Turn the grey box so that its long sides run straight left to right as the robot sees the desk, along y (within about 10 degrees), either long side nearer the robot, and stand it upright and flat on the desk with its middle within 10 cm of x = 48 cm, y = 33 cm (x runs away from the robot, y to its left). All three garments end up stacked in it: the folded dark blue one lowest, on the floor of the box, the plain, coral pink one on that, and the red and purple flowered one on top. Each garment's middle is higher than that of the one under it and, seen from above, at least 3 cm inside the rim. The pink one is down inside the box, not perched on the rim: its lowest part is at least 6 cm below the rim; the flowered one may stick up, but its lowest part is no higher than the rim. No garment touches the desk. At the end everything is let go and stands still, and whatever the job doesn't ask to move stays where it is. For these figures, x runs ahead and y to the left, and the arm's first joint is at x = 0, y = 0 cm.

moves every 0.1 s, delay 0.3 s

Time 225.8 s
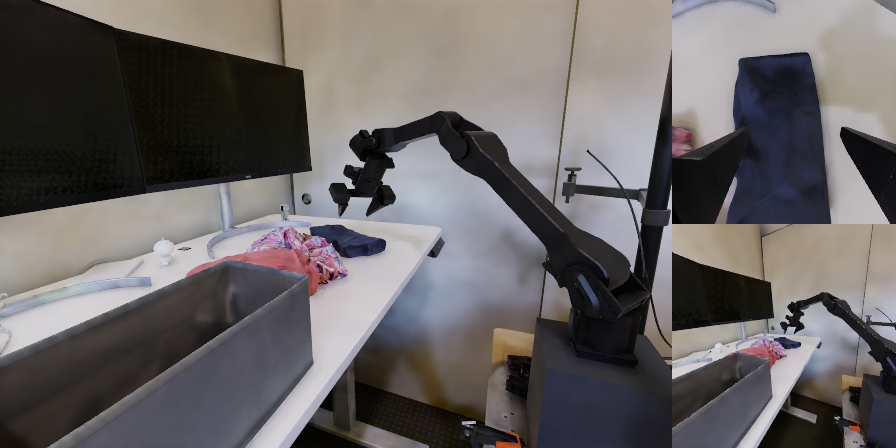C514 R509554483466581547590512543086

R500512503
R500515504499500499500
R500515504
R501514504499499500500
R501515504498499500500
R500515503
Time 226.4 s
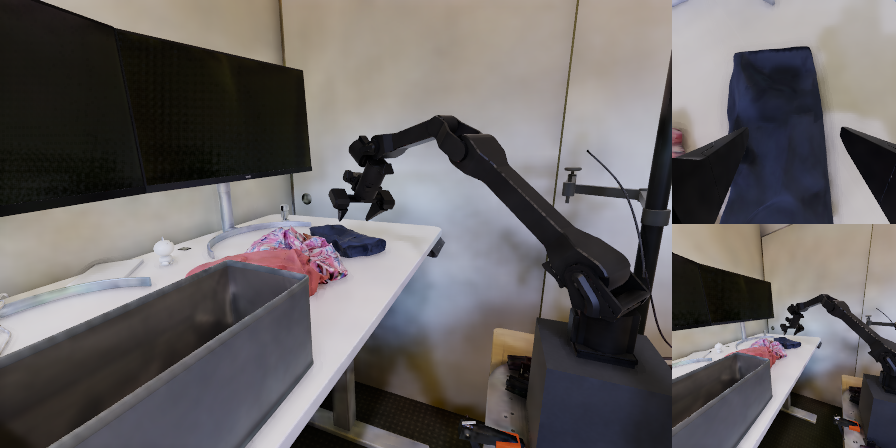C514 R509558484467582547590512543086

R499515503
R499515502499500499500
R500514501
R500513500
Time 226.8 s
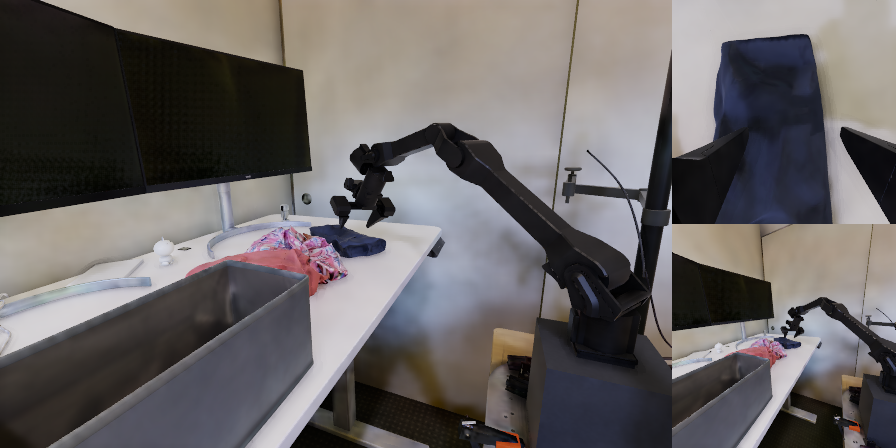C514 R509564486467583545589513543086

R500512499499499499500
R500510500
R500509500
R500507500
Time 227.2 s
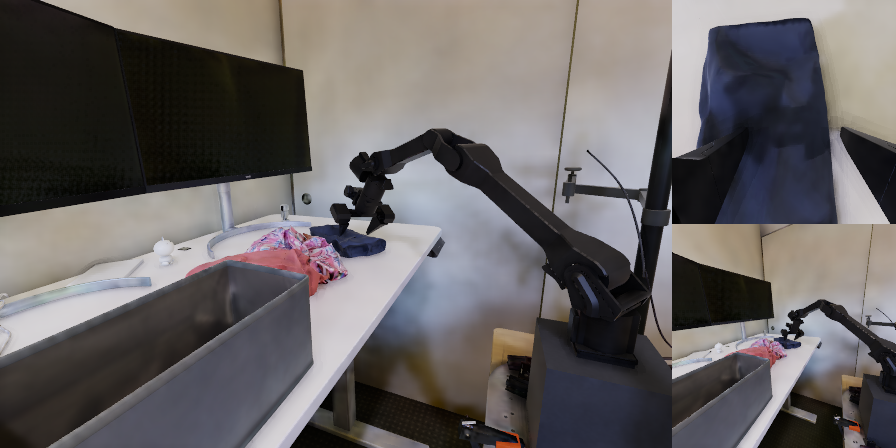C514 R509569486467584544589512543086

R500506500
R500507500
R500508500
R500506500
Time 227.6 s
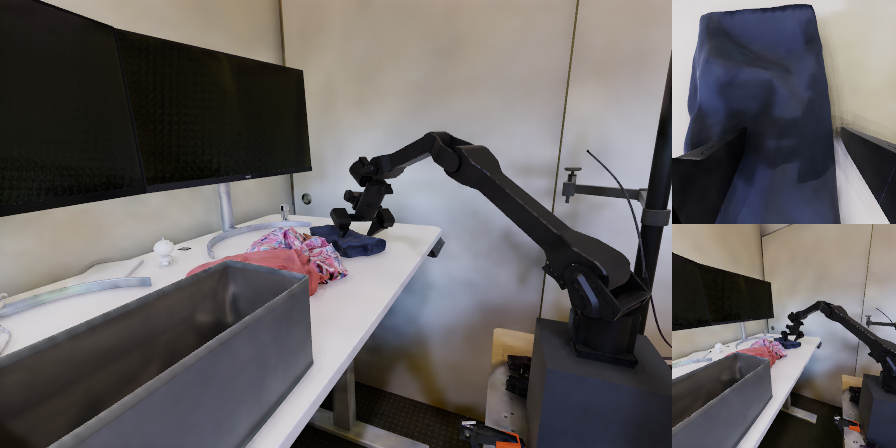C514 R509572486467584544589512544086

R501505499499500500460
R501503499499500500460
R501504499499501499460
R500504499499501499460
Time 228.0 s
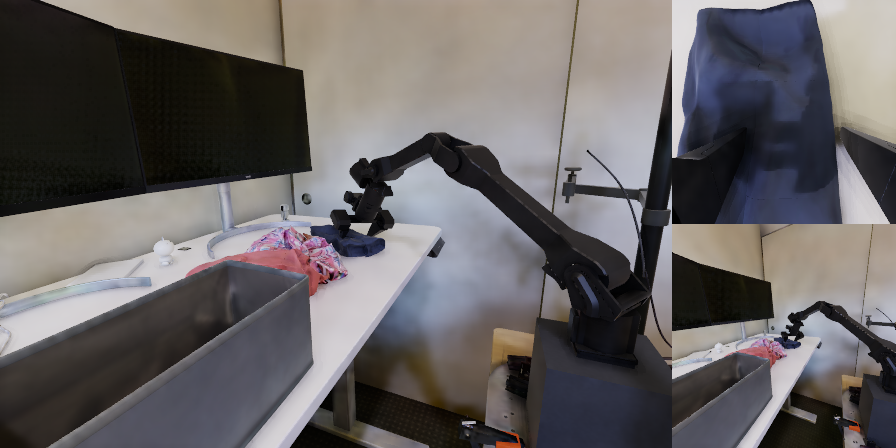C514 R509573486467583544589512544079

R501503499499500500460
R501503500499500500460
R500503499499500500460
R500495500
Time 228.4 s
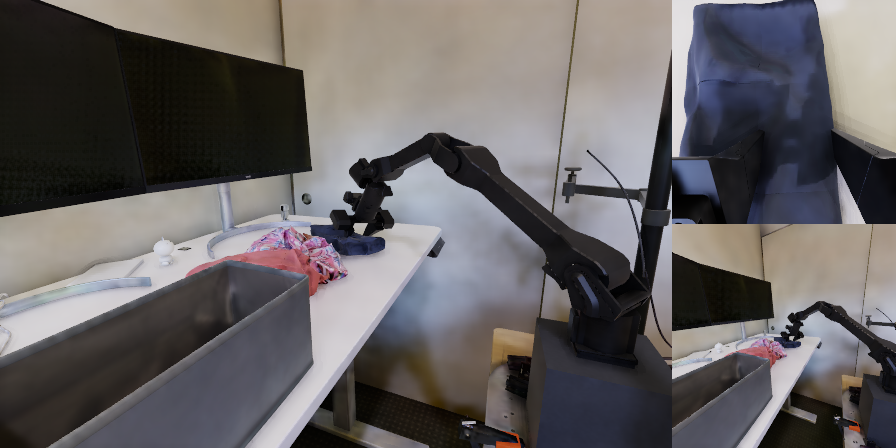C514 R509573486467584544589512544051

R500489500501500500490
R500485500
R500487500
R499490501
